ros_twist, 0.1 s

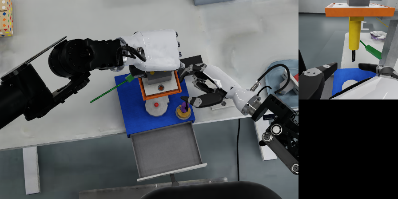R 409 -57 201, -11 98 -16, 99 12 1, 33, tips -15 117 192, -16 177 201, -26 128 150, -48 134 144, -69 139 137. L 417 0 306, -20 -6 -98, 19 -98 2, 51, tips 57 120 194, 59 193 202, 60 136 146, 80 139 136, 101 145 128. Camera 95 35 1181, 29 -1 -96, -5 -100 0

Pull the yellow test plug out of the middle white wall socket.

right_twist: {linear: {x: 0.006, y: 0.026, z: 0.006}, angular: {x: 0.05, y: 0.03, z: 0.09}}
right_gripper: {position: 0.039}
right_thumb: {thumb_x: 0.000, thumb_y: 0.000, thumb_z: 0.000}
right_index: {index_x: 0.000, index_y: 0.000, index_z: 0.000}
right_middle: {middle_x: 0.000, middle_y: 0.000, middle_z: 0.000}
right_ring: {ring_x: 0.000, ring_y: 0.000, ring_z: 0.000}
right_little: {little_x: 0.000, little_y: 0.000, little_z: 0.000}
left_twist: {linear: {x: 0.000, y: 0.000, z: 0.000}, angular: {x: 0.00, y: 0.00, z: 0.00}}
left_gripper: {position: 0.034}
left_thumb: {thumb_x: 0.000, thumb_y: 0.000, thumb_z: 0.000}
left_index: {index_x: 0.000, index_y: 0.000, index_z: 0.000}
left_middle: {middle_x: 0.000, middle_y: 0.000, middle_z: 0.000}
left_ring: {ring_x: 0.000, ring_y: 0.000, ring_z: 0.000}
left_little: {little_x: 0.000, little_y: 0.000, little_z: 0.000}
